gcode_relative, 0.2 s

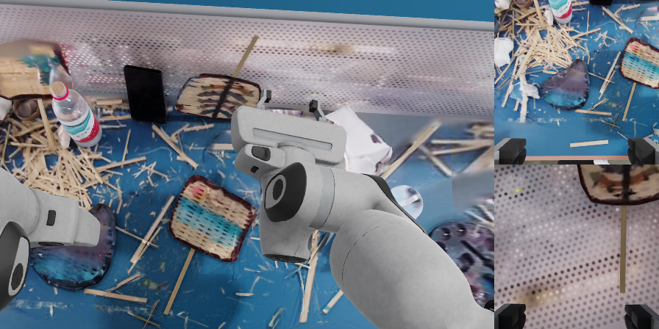R 599 -77 263, 99 0 -10, 3 96 29, 77. L 327 302 304, 1 -1 -100, 0 -100 1, 78. Camera 144 -29 1252, 32 2 -95, 6 -100 0

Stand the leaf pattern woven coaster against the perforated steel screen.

T1 G91 G1 X-0.2 Y0.5 Z0.4 A0.0 B0.0 C0.0 S78.0
